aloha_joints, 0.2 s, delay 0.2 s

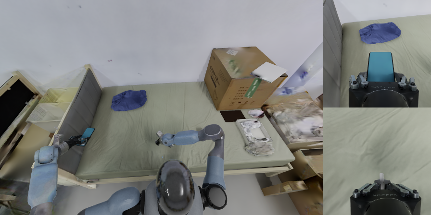R joints -144 -71 91 98 123 -23 35, 506 80 59, 37 32 -87, 67 -74 1, 10. L joints 10 23 21 -86 -77 35 44, 443 611 360, 71 -18 -68, -24 -97 0, 71. Camera -61 39 1261, 64 -2 -77, -6 -100 -2
[0.172, 0.405, 0.363, -1.501, -1.348, 0.605, 0.771, 0.69, -2.520, -1.238, 1.581, 1.713, 2.145, -0.395, 0.603, 0.09]

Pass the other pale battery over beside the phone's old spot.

[0.286, 0.547, 0.391, -1.325, -1.469, 0.540, 0.839, 0.30, -2.607, -1.318, 1.561, 1.619, 2.089, -0.354, 0.573, 0.00]
